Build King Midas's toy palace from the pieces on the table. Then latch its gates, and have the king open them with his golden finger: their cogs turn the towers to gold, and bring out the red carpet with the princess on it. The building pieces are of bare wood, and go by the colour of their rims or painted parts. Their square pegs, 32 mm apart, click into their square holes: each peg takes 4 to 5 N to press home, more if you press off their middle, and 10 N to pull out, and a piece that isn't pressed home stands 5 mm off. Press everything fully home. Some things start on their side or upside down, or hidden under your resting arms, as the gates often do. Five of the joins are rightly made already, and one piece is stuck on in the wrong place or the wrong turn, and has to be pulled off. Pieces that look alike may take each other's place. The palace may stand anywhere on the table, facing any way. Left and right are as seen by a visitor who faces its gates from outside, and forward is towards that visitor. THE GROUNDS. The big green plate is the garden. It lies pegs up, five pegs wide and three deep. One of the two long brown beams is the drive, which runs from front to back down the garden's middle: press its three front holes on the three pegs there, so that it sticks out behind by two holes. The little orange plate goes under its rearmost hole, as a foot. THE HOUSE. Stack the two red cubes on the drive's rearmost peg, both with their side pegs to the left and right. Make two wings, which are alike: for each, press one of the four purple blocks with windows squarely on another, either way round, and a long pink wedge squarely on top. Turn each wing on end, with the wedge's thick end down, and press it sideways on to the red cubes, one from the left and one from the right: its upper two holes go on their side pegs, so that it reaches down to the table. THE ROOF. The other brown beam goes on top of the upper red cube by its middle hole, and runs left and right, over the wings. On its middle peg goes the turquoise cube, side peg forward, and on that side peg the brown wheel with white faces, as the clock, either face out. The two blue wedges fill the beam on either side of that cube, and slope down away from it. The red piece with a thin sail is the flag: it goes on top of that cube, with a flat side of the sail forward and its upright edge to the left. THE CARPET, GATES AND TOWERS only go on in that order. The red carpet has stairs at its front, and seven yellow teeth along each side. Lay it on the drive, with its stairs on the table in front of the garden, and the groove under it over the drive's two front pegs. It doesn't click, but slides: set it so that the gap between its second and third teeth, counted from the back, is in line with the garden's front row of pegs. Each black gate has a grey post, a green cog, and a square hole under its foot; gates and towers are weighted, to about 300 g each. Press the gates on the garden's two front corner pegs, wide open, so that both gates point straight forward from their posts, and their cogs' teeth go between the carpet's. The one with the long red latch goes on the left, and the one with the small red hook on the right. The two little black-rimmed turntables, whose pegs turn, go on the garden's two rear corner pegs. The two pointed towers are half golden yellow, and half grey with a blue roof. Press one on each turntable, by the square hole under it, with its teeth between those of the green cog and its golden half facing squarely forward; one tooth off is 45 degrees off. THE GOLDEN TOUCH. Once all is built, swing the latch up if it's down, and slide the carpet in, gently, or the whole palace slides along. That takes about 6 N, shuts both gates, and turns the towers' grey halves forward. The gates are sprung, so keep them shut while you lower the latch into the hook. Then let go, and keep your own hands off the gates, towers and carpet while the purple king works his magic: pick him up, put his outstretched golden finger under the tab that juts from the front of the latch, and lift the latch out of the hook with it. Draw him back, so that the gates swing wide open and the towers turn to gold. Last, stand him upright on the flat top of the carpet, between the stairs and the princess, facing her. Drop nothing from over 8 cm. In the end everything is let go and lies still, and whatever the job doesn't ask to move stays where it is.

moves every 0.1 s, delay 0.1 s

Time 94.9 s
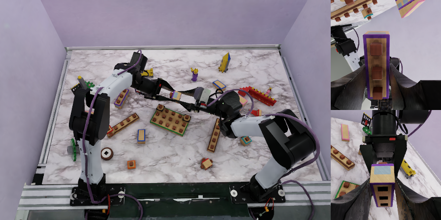C560 R513693379406492532533461586031 L514703383583555492534460585031

L501502501
L501502501
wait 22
R500499499501500500518
R500499499501499500518
R500499499501500500517
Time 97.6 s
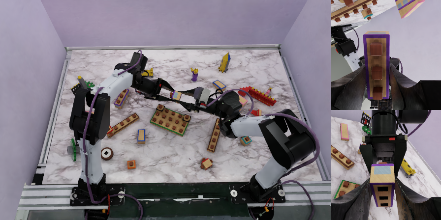C560 R513693379406492533533461586039 L514704383583555492534460585031

L499497499
R500504499 L498494499
R500505499 L497494499
R500505499 L497494499
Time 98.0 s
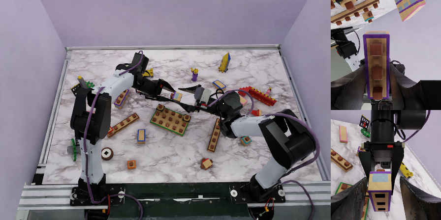C560 R513692379406490532534459585048 L515705383583556492535460585031

R505501497 L498494499
R509497495 L498494499
R513494492498500498500 L498494499
R516495490496499498500 L498494499
R518502490494500497500 L497494499
R518510489492499495500 L498494499
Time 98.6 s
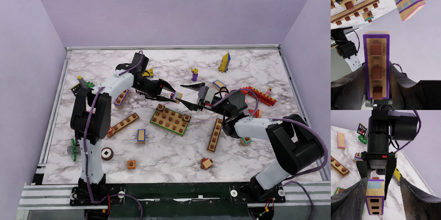C560 R515684378406485532535455582048 L515705384583556492535460585031

R518514486490499495500 L493496501506502500490
R520513484490499495500 L488498504514504503490
R526510479489500495500 L484500506519506505490
R531508474488500495500 L480500509523506507490
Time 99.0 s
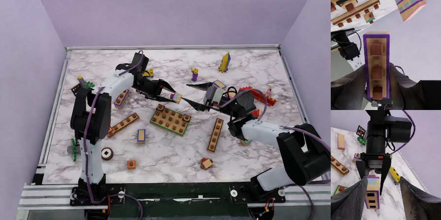C560 R520680375406485532535454582048 L514705384582557493537457582031

R527512477488500495500 L481498508519505506490
R527518482482503494500 L478498508520505507490
R528527488476507493500 L477496508522506508490
R530537494469511492500 L474495510525508510490
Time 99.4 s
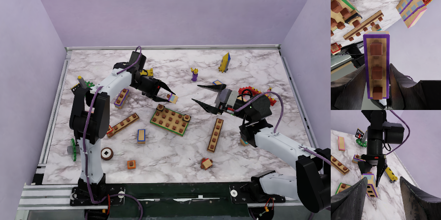C560 R529673369407484534537453580048 L510708386578563499544446572031

R530540497466514492500 L471493511527508511490
R529545503463517492500 L469490512528509512490
R529547507462519491500 L468490511528510512490
R531540508463520491500 L467490511527511513490
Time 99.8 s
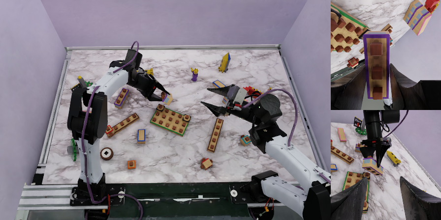C560 R537675367411496546545467583048 L504711389572569507555438556031

R532534506466521491500 L467491512527511514490
R533533503467521491500 L465490512526511515490
R534534501467520490500 L464490511526511516490
R535535499467520490500 L463488512525512516490
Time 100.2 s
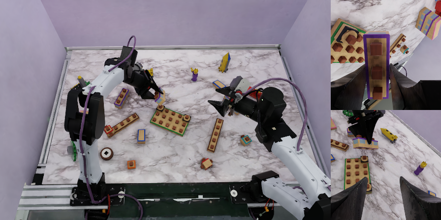C560 R545678370421513560558483580048 L496712392564575515567436536031

R535534497467520490500 L462487512525512517490
R535534495468520489500 L461487512524512518490
R534535494467520489500 L459487512523512519490
R535534493468519488500 L458486512522513519490
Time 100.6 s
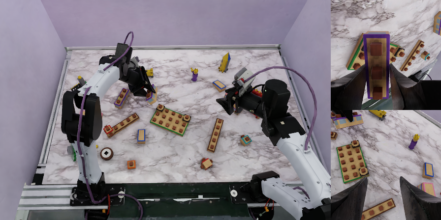C560 R553680372435531569571494570048 L488713396555580524579441516031

R536533491468519488500 L457485512522513520490
R537531489469519487500 L456484511521513521490
R537530488469519487500 L455484510520513521490
R534528486471517488500 L455483510519514522490
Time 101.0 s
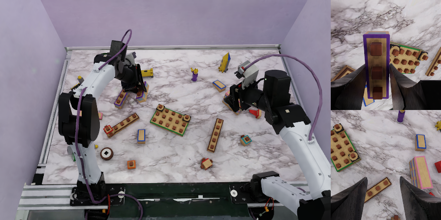C560 R562683374451552570582500557048 L478713399544584531589454497031

R532526484473515488500 L454484511518514522490
R524523483479511491500 L453485511517514523490
R516519483484507494500 L452485510517514524490
R510516485488504497500 L454490508515513523490
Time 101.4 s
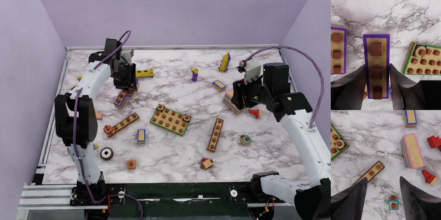C560 R569686374466567565589501546048 L467713402533587537594473480031

R507513487490502498500 L458493507514511521490
R506511489492502499500 L465497505511509518490
R505510490492501499500 L474503503509506513490
R505510491493501499500 L481504503507504509490
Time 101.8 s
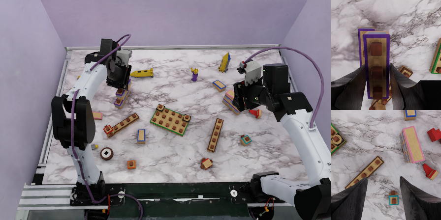C560 R570687372467570564590501544048 L458714403522588542594492468031

R504510491493501499500 L485504503506502505490
R504509491493501499500 L487500503506501504490
R503509491493501499500 L489497504506500503490
R503509491493501499500 L490498503505499502490
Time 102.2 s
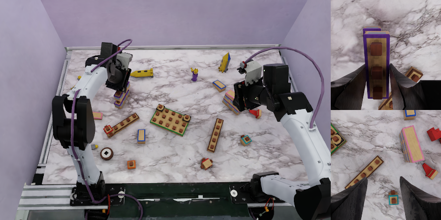C560 R570687372468570564590501544048 L456718403520588542593496464031

R503510491493501499500 L491499502505499502490
R503509491493501499500 L491501501505499502490
R503509491493501499500 L491501500504499502490
R503509491493501499500 L491496501504499502490
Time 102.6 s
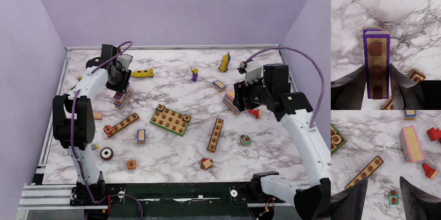C560 R570687372468570564590501544048 L456720403520588543593496464031

R503509491493501499500 L491492503505499502490
R503509491493501499500 L491492502505499502490
R503509492494501499500 L491492502504499502490
R502507494495500499500 L491492501504499502490
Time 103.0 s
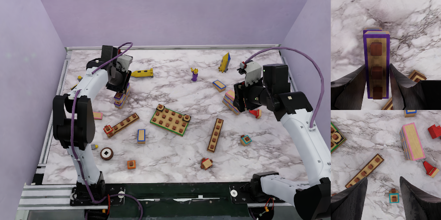C560 R571688371468572562590502544048 L456721404520588543593497464031

R502504496497500499500 L491492501504499502490
R501502498 L491492500504499502490
R501501499 L491492501504499502490
L491492500504499502490
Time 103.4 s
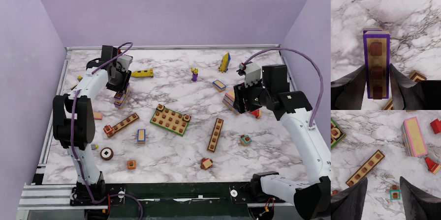C560 R571689370469574560590503543048 L456721404520588544593497464031

L491492500504499502490
L491492500504499502490
L491492500504499502490
L491492500504499502490
L492492501503499501490
L495493502503500501490
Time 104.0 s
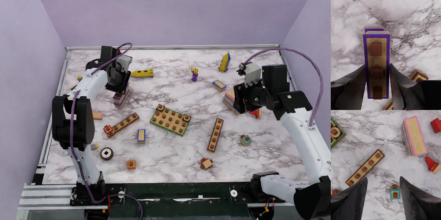C560 R571690370469574560590503543048 L455720403518588545594498465031

L498496502
hold
hold
hold
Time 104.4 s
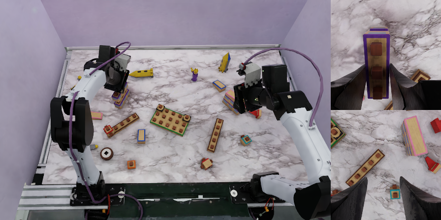C560 R571690370469574560590503543048 L454719404518587546594500465031

L500502500
L500505500
L500508500501500500490
L500509501
L500506501
L500502503
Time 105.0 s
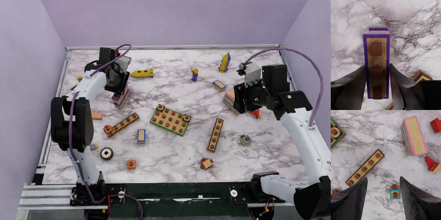C560 R571690370469574560590503543048 L454722403518587546594500465031

L500500503
hold
hold
hold
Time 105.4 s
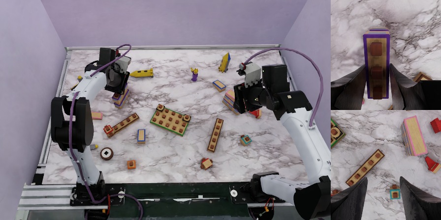C560 R571690370469574560590503543048 L454722404518586547594500465031

hold
L500503500
L500505500499500500490
L500507499
L500508499498500500490
L500510499
L500510499497500500490
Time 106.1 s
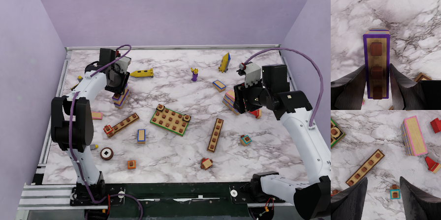C560 R571690370469574560590503543048 L454722404518586548594500465031

L500512499496500500490
L500514498495500500490
L500514498495500500490
L500514498495500500490
L500514498496500500490
L500514498496500500490
L500512499496500500490
L500509499497500500490
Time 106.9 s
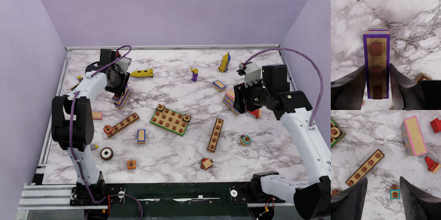C560 R571690370469574560590503543048 L454723404518587547594500465031

L500508499497500500490
L500508499
L500507499
L500507499
L500507499
L500508499
L500508499
L500506499
L500504499
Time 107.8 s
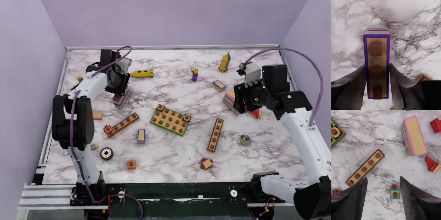C560 R571690370469574560590503543048 L454725404518587546594500465031

L500504499
L500504499
L500504499
L500504499
L500504499
L500503499
L500503500
L500503500
L500503499
L500503499
L500505499500500500490
L499506500502499499490
L498513492498499500490
L497520484494499500490
L496527477489499501490
L495533469485499502490
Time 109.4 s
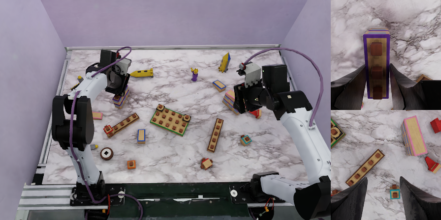C560 R571690370469574560590503543048 L454725404518587546594500465031

L494539463482499503490
L493545457479499503490
L493544457479499503490
L494542459479499503490
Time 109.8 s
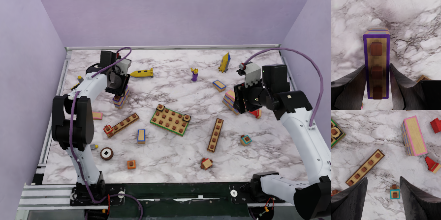C560 R571690370469574560590503543048 L454726404518587547594500465031

L493541459479499503490
L493540459479499503490
L495531469484499502490
L496522479489499501490
L498513488494499501490
L499504497499499500490
L499500498
L500495500500499500490
L500498499
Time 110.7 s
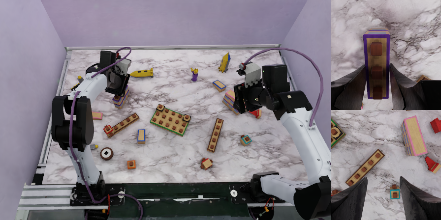C560 R571690370469574560590503543048 L454725404518586547594500465031

L500499499
L500502500
L500504500
L500504500
L500504499
L499504500
L500504499
L500504499
L500504500
L500504500
L500504500
L500504499
L500504499
L499504500
L500504500
L500504499
L500504499
L499504499
L499504500
L500504499
L500504499
L499504499
L499504500
L500504500
L500504499
L500504499
L499504500
L499504500
L500505500
L500506500
L499514492495499501490
L498522483491499501490
L496529475486499502490
L495537467482499503490
L494543460479499503490
L493549452475499504490
L493548453476499504490
L494547454477499504490
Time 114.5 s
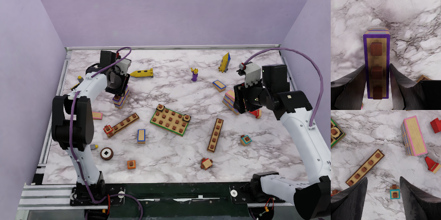C560 R571690370469574560590503543048 L454725404518586547594499465031

L494545454477499503490
L494543455477499503490
L496532466483499502490
L497522477488499502490
L499512488494499501490
L500503499499500500490
L500498499499500500490
L500493501501500500490
L500493501
L500493501
L500496501
L500499501
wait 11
L500499501500499500519
L500499501500499500519
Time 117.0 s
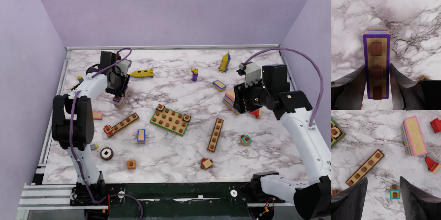C560 R571690370469574560590503543048 L454726404518587546594499465031

L500499501500499500518
hold
hold
hold
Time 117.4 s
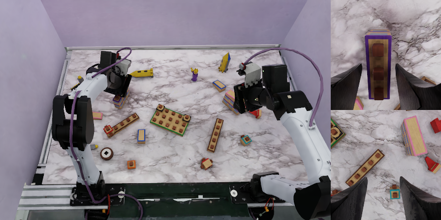C560 R571690370469574560590503543048 L453726404518586547594500465049

hold
L501491500
L501483501
L501474502
L501468502
L499463497498498499500
L497459491496496499500
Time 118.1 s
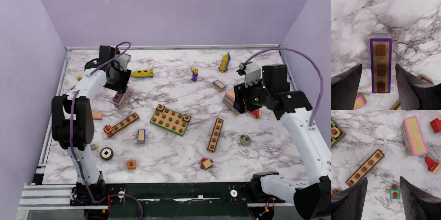C560 R571690370469574560590503543048 L454719406518586548594500465049

L492467485493489497516
L487475481491482496516
L482486477489477496512
L480490476489474496500
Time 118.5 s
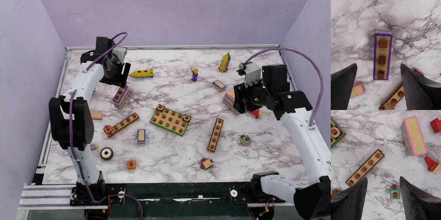C560 R571690370469574560590503543048 L452711405515588546597497474064

L481490479491473496500
L482490481492473496500
L483489483493473496500
L483489483494472496500
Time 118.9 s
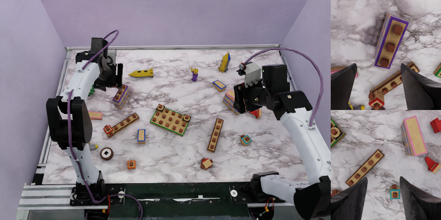C560 R571690370469574560590503543048 L447712400508592539600492499065

L483490484495472496500
L483491483495472497500
L483492483495472497500
L483492482494472498500
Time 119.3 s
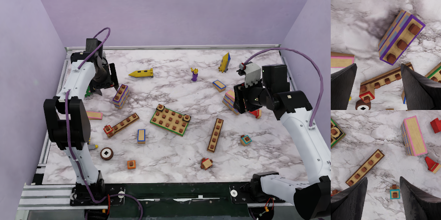C560 R571690370469574560590503543048 L442713398502594534596489525065

L483494481494471498500
L483494481494471499500
L483495481495471499500
L483496481495471500500
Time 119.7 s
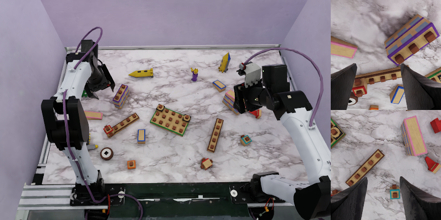C560 R571690370469574560590503543048 L438713395496596529586489550065

L482497480495471500500
L482499478494471500500
L482500477494471501500
L482501476494471501500
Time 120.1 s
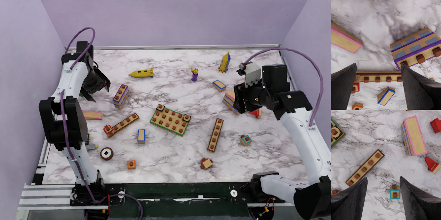C560 R571690370469574560590503543048 L433714393490597523570490571065

L482501476494471502500
L482502476494471502500
L482502476495471503500
L482503476495471503500
